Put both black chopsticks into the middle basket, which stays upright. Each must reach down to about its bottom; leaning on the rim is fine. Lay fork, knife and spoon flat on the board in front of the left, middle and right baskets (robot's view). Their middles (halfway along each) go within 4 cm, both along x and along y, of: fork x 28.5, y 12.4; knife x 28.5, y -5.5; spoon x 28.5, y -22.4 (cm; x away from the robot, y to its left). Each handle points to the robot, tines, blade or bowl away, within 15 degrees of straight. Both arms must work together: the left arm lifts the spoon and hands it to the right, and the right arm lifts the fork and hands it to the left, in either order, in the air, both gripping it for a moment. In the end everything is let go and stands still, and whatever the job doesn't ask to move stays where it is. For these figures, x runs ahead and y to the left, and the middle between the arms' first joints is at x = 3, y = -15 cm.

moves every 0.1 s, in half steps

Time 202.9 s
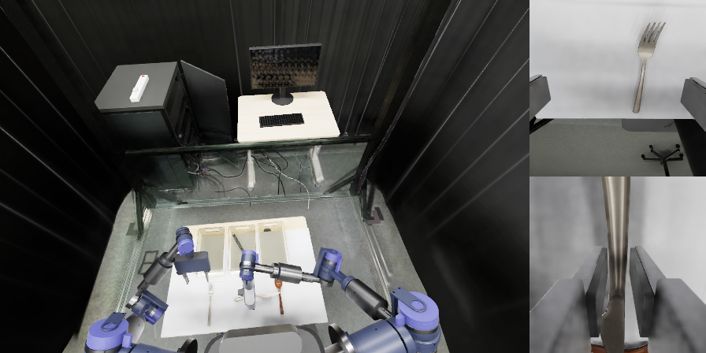C550 R474828329500600500480500598014e558771336 L410810343504594466600499507091e357779315

R480498475500410500490e479496488
R481498477502410499490e479506478
R482500473500412500490
R480498473500412500490
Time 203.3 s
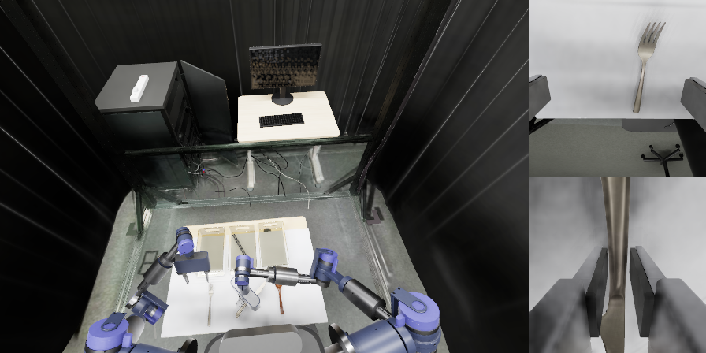C550 R470828324500600500422500562014e554769335 L410810343504594466600499507091e357779315

R480498475500410500490e481496488
R480498475500410500490e479504478
R485508476500426500490
R487516481500440500490
